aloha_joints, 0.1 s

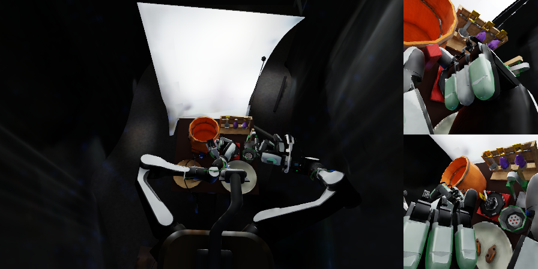R joints -62 -27 57 -46 74 -125, 424 -254 248, 77 2 -64, 15 -98 14, 70, tips 43 119 71, 46 25 77, 22 76 6, 35 73 -11, 48 73 -25. L joints 27 -92 51 101 55 49, 460 -6 144, 61 50 -61, 55 -82 -12, 14, tips 32 -90 71, 31 -49 73, 20 -73 13, 36 -71 1, 49 -73 -16. Camera -149 27 1256, 51 2 -86, 2 -100 -2
[0.465, -1.602, 0.885, 1.763, 0.955, 0.862, 0.15, 0.032, -0.090, 0.071, 0.031, -0.049, 0.073, 0.020, -0.073, 0.013, 0.036, -0.071, 0.001, 0.049, -0.073, -0.016, -1.077, -0.477, 1.001, -0.809, 1.289, -2.187, 0.74, 0.043, 0.119, 0.071, 0.046, 0.025, 0.077, 0.022, 0.076, 0.006, 0.035, 0.073, -0.011, 0.048, 0.073, -0.025]

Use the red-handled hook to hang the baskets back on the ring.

[0.400, -1.598, 0.828, 1.690, 0.998, 0.922, 0.00, 0.032, -0.090, 0.071, 0.031, -0.049, 0.073, 0.020, -0.073, 0.013, 0.036, -0.071, 0.001, 0.049, -0.073, -0.016, -1.077, -0.477, 1.001, -0.809, 1.289, -2.187, 0.80, 0.043, 0.119, 0.071, 0.046, 0.025, 0.077, 0.022, 0.076, 0.006, 0.035, 0.073, -0.011, 0.048, 0.073, -0.025]
